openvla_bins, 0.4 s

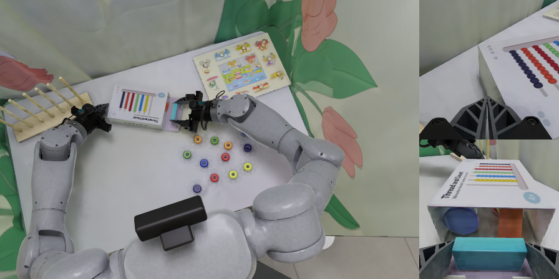R -121 -94 1223, -90 -3 43, 16 -95 26, 59. L -350 -112 1219, 36 -57 74, 90 43 -11, 0. Camera 1195, 0 -25 -97

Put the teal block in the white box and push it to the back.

103 125 134 128 128 128 59 128 128 128 128 128 128 0
